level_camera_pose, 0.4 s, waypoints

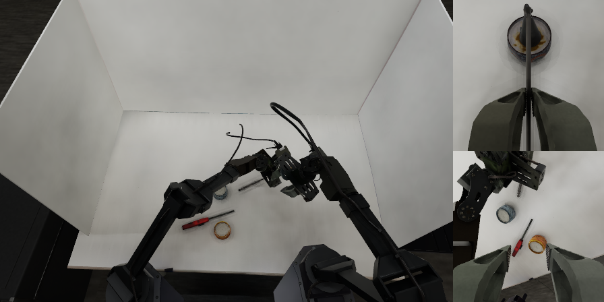R 148 800 368, -37 91 19, 62 39 -68, 39. L 190 1016 522, 55 81 22, 35 2 -94, 5. Camera 1067, -2 85 53, 100 2 0
R537700342463591519562539432039 L547754381555581522535502406005

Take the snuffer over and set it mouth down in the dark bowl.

R537700342463591519562539432040 L547754381555581522535502406032
